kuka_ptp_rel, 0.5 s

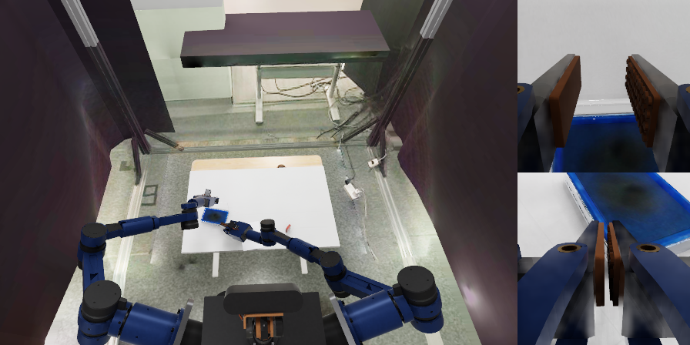R joints 152 -127 -5 -157 -10 60, 518 172 34, 51 68 -52, 80 -60 0, 2. L joints 25 59 -77 -39 37 -73, 638 221 107, 56 -17 -81, -28 -96 1, 27. Camera -137 10 1434, 57 -2 -82, -4 -100 0

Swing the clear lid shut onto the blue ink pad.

R: GRIP(3.6)
L: PTP_REL {A1 1.54, A2 -2.98, A3 -5.31, A4 3.88, A5 1.23, A6 -3.51}
L: GRIP(28.4)
